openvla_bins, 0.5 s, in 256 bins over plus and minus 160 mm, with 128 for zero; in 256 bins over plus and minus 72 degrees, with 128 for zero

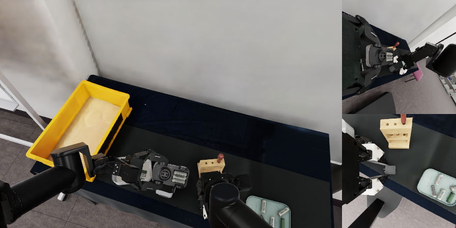R 129 376 1001, -3 55 83, 14 83 -55, 47. L -17 218 886, 84 25 49, -23 97 -10, 76. Camera 1058, 0 -53 -84

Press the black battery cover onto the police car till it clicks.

128 120 116 128 128 128 1 128 128 128 128 128 128 110
